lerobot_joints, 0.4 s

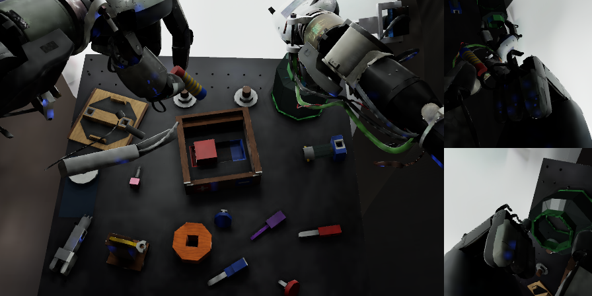R joints -11 -91 103 -38 -23 -45, 633 -170 97, -5 20 -98, -97 -25 0, 67, tips 38 117 69, 41 25 77, 23 74 2, 36 73 -13, 47 71 -29. L joints -16 -63 63 25 41 13, 479 28 278, -16 -75 -64, 99 -13 -10, 14, tips 35 -90 74, 32 -48 77, 25 -73 17, 41 -70 5, 56 -67 -8. Camera 165 -14 701, 46 -1 -89, -2 -100 0
{"right_j1.pos": -10.7, "right_j2.pos": -90.6, "right_j3.pos": 102.6, "right_j4.pos": -38.0, "right_j5.pos": -23.0, "right_j6.pos": -45.5, "right_grip.pos": 70, "right_thumb_x.pos": 37.8, "right_thumb_y.pos": 117.1, "right_thumb_z.pos": 68.9, "right_index_x.pos": 41.0, "right_index_y.pos": 24.9, "right_index_z.pos": 76.6, "right_middle_x.pos": 22.8, "right_middle_y.pos": 74.1, "right_middle_z.pos": 1.9, "right_ring_x.pos": 35.9, "right_ring_y.pos": 73.0, "right_ring_z.pos": -13.0, "right_little_x.pos": 47.2, "right_little_y.pos": 70.9, "right_little_z.pos": -29.0, "left_j1.pos": -16.2, "left_j2.pos": -63.4, "left_j3.pos": 63.1, "left_j4.pos": 25.1, "left_j5.pos": 41.1, "left_j6.pos": 12.9, "left_grip.pos": 14, "left_thumb_x.pos": 34.9, "left_thumb_y.pos": -89.5, "left_thumb_z.pos": 73.8, "left_index_x.pos": 32.3, "left_index_y.pos": -47.6, "left_index_z.pos": 76.9, "left_middle_x.pos": 25.5, "left_middle_y.pos": -73.2, "left_middle_z.pos": 16.8, "left_ring_x.pos": 40.7, "left_ring_y.pos": -69.8, "left_ring_z.pos": 4.8, "left_little_x.pos": 56.5, "left_little_y.pos": -66.7, "left_little_z.pos": -7.5}

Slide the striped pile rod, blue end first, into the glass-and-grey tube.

{"right_j1.pos": -8.6, "right_j2.pos": -89.6, "right_j3.pos": 101.3, "right_j4.pos": -36.3, "right_j5.pos": -25.1, "right_j6.pos": -47.8, "right_grip.pos": 77, "right_thumb_x.pos": 37.8, "right_thumb_y.pos": 117.0, "right_thumb_z.pos": 68.9, "right_index_x.pos": 41.1, "right_index_y.pos": 25.0, "right_index_z.pos": 76.6, "right_middle_x.pos": 22.8, "right_middle_y.pos": 74.1, "right_middle_z.pos": 1.9, "right_ring_x.pos": 35.9, "right_ring_y.pos": 73.0, "right_ring_z.pos": -13.0, "right_little_x.pos": 47.2, "right_little_y.pos": 70.9, "right_little_z.pos": -29.0, "left_j1.pos": -16.2, "left_j2.pos": -63.4, "left_j3.pos": 63.1, "left_j4.pos": 25.1, "left_j5.pos": 41.1, "left_j6.pos": 12.9, "left_grip.pos": 0, "left_thumb_x.pos": 35.0, "left_thumb_y.pos": -89.7, "left_thumb_z.pos": 73.8, "left_index_x.pos": 32.3, "left_index_y.pos": -47.5, "left_index_z.pos": 76.9, "left_middle_x.pos": 25.5, "left_middle_y.pos": -73.2, "left_middle_z.pos": 16.8, "left_ring_x.pos": 40.7, "left_ring_y.pos": -69.8, "left_ring_z.pos": 4.8, "left_little_x.pos": 56.5, "left_little_y.pos": -66.7, "left_little_z.pos": -7.5}
